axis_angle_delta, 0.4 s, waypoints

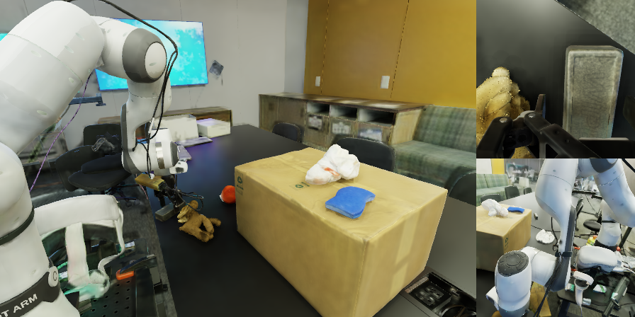R 294 481 30, -1 0 -100, -55 83 0, 81. Camera 242 -427 560, 36 87 -35, 92 -39 -4

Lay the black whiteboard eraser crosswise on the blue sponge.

position: 0.1 0.6 -0.6; rotation: 0.54 -0.74 -0.39 0.7; gripper: 3.8
